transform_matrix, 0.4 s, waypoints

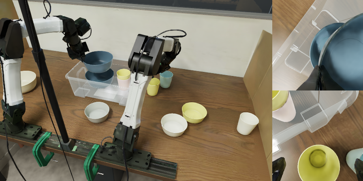R 461 -259 133, 30 47 -83, 85 -53 1, 93. L 407 118 185, 36 3 -93, 57 -80 19, 3. Camera -438 -412 728, 76 21 -62, 27 -96 1
right matrix: 0.437 0.848 0.301 0.461 0.707 -0.531 0.467 -0.259 0.556 0.009 -0.831 0.133; gripper: 0.093
left matrix: 0.741 0.569 0.358 0.407 0.600 -0.800 0.031 0.118 0.303 0.192 -0.933 0.185; gripper: 0.003

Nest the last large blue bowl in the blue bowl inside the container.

right matrix: 0.443 0.847 0.294 0.457 0.693 -0.531 0.487 -0.262 0.569 -0.011 -0.822 0.126
left matrix: 0.723 0.588 0.363 0.405 0.609 -0.790 0.068 0.118 0.327 0.172 -0.929 0.171; gripper: 0.000
